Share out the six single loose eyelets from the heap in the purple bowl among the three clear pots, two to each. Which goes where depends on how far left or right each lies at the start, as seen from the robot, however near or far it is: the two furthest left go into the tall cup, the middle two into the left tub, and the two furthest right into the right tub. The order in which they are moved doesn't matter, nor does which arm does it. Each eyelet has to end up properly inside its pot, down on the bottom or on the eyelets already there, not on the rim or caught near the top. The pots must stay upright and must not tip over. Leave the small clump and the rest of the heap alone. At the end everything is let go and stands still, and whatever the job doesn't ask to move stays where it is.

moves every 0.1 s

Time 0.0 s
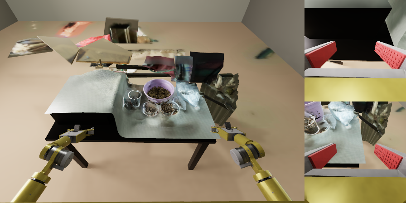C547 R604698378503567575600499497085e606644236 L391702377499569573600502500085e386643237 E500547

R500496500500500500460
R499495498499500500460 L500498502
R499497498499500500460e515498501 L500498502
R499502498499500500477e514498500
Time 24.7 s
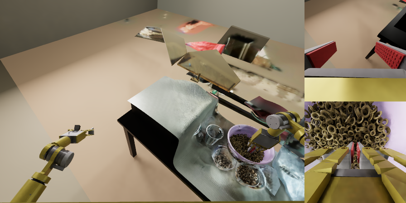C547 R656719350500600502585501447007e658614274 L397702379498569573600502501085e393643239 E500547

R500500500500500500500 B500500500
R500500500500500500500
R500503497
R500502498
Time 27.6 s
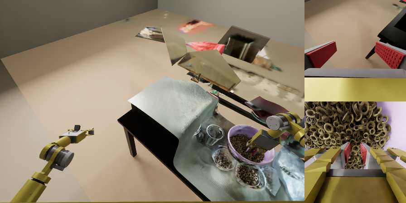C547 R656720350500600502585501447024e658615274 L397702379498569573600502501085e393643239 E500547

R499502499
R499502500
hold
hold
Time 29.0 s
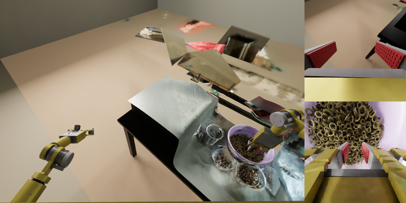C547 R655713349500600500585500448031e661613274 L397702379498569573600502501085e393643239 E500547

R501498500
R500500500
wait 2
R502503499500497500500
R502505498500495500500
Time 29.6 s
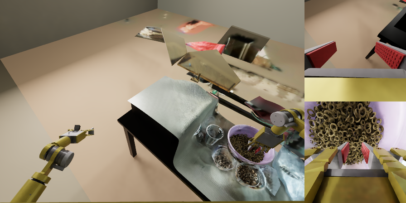C547 R656713349499600501586501450031e661613273 L397702379498569573600502501085e393643239 E500547

R502505498500495500500
R503505498500495500500
R502503498500497500500
R501503499500497500500
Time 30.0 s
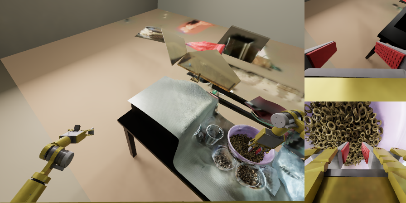C547 R657715349499600501589501455031e661612273 L397702379498569573600502501085e393643239 E500547

R501504500500497500500
R501504499500497500500
R500504499500497500500
R500504500500497500500
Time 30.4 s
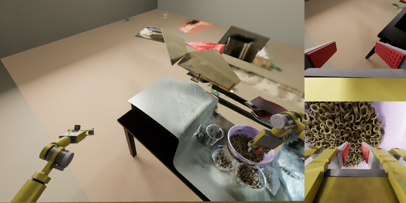C547 R657716348500600501591501459031e661612273 L397702379498569573600502501085e393643239 E500547

R500503500
R500502500500498500500
R500502499
R501503499500498500500
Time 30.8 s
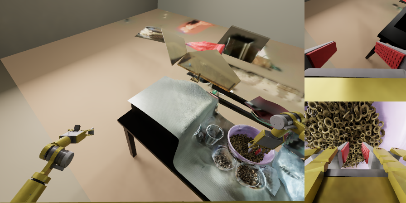C547 R658717348500600501592501461031e661612273 L397702379498569573600502501085e393643239 E500547

R500502500
R500501500
R500502500
R500503500
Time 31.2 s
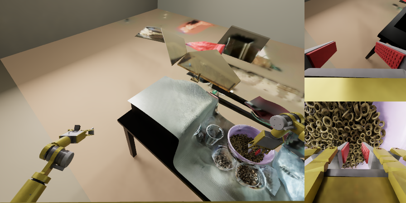C547 R658718348500600501592501462031e661613273 L397702379498569573600502501085e393643239 E500547

R499502500
R499502500
R500503500
R500503500
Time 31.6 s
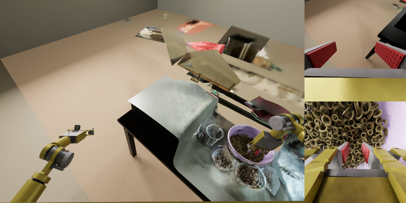C547 R657719348499600501592501462031e661613273 L397702379498569573600502501085e393643239 E500547

hold
hold
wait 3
R500501500500500500492
R500502500500500499492
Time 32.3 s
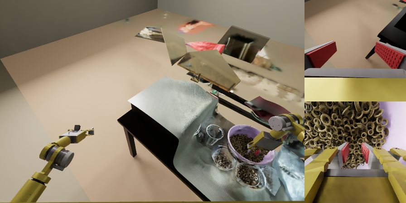C547 R657720348500600501593501462028e660613273 L397702379498569573600502501085e393643239 E500547

R499501500500500500494
hold
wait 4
R500501500
R500501500500500500486
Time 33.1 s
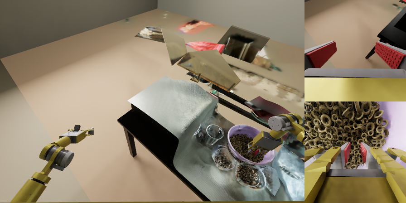C547 R657720348500600501593501462023e660613273 L397702379498569573600502501085e393643239 E500547

R500500500500500500486
R500500500500500500489
R499501497499500500495
R500499499500500500495
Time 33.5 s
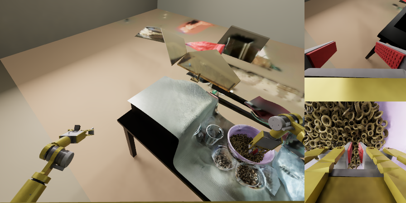C547 R657720348500600501593501462015e660613273 L397702379498569573600502501085e393643239 E500547

R500499500500500500495
R500494499500500500505
R499488500
R500488501
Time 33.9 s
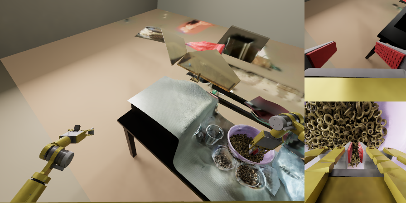C547 R657717348500600501593501463015e661613273 L397702379498569573600502501085e393643239 E500547

R501494501
R501498500
hold
hold
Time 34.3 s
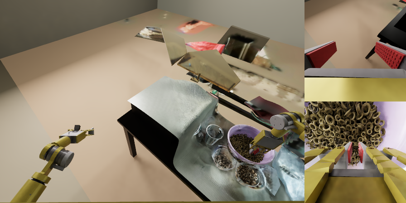C547 R657716348500600501593501463015e662612272 L397702379498569573600502501085e393643239 E500547

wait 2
R497497498e501499500
R490488492499499501500e504498496
R483478484497498502500e508496492
R478470477496498502500e511494488
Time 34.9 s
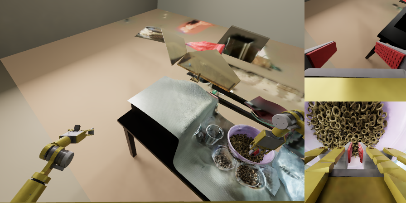C547 R651710342498600498593501464015e664611270 L397702379498569573600502501085e393643239 E500547

R476465470496496502500e514492485
R477464466496494501500e514491484
R481466466496494500500e513491486
R486473471497495500500e510492489
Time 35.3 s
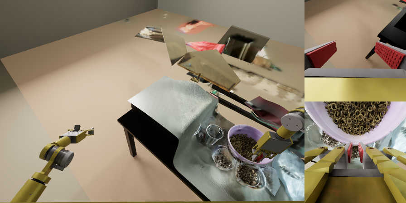C547 R642695328497600491596501471015e669608265 L397702379498569573600502501085e393643239 E500547

R493484481498497500500e506495492
R498494492e502498497
hold
hold
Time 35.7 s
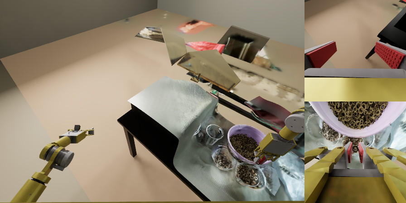C547 R641693325497599490596500473015e670608262 L397702379498569573600502501085e393643239 E500547

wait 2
R492524492500503500500e494512490
R478566473501509500500e483533471
R474573462500510500500e480536464
R484538474498504501500e489518480
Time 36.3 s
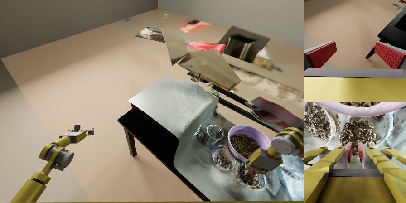C547 R634714315496599490593500463015e665617254 L397702380498569573600502501085e393643239 E500547

R495509492
hold
hold
hold
R501500500500500500514
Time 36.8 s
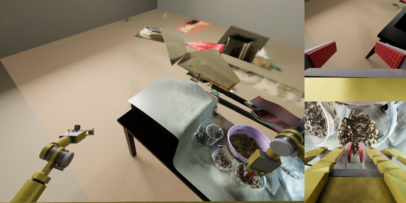C547 R634715314496599490593500463015e665618253 L397702379498569573600502501085e393643239 E500547

R500500500500500500514
R500500500500500500512
hold
hold
